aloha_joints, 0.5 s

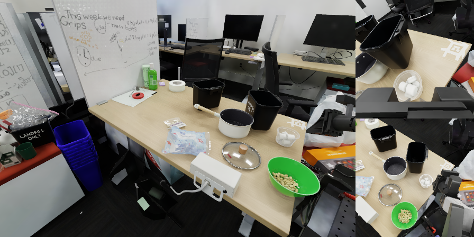R joints -53 107 45 26 -27 4, 315 -292 108, 79 -32 -52, -52 -80 -31, 18. Camera 259 507 532, 64 -53 -55, -63 -78 1
[-0.930, 1.867, 0.787, 0.458, -0.464, 0.063, 0.25]

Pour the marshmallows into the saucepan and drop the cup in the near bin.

[-0.989, 1.910, 0.821, 0.442, -0.527, 0.072, 0.25]
